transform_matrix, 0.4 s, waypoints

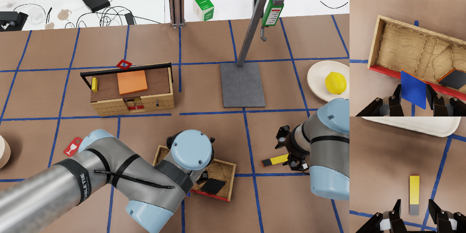R 363 -334 59, -1 0 -100, -97 -22 1, 52. L 279 -2 76, -6 7 -100, 3 -100 -8, 46. Camera 177 -12 798, 42 4 -91, -2 -100 -5
right matrix: 0.225 -0.974 -0.007 0.363 -0.974 -0.225 -0.001 -0.334 0.000 0.007 -1.000 0.059; gripper: 0.052
left matrix: 0.998 0.025 -0.059 0.279 0.030 -0.997 0.075 -0.002 -0.057 -0.077 -0.995 0.076; gripper: 0.046

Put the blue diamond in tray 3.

right matrix: 0.227 -0.974 -0.007 0.362 -0.974 -0.227 -0.001 -0.334 -0.001 0.007 -1.000 0.059
left matrix: 0.978 0.185 -0.094 0.317 0.194 -0.976 0.098 -0.094 -0.074 -0.114 -0.991 0.078; gripper: 0.006
